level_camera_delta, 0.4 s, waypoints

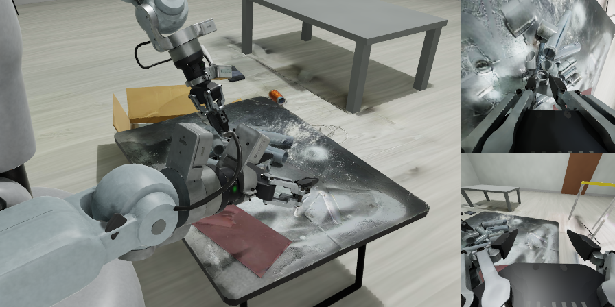R 102 408 590, 72 26 64, 67 -1 -74, 92. L -16 513 886, 40 89 -22, 57 -43 -70, 24. Camera 823, 0 54 84, 100 0 0

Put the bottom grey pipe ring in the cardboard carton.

L502453498500500500483
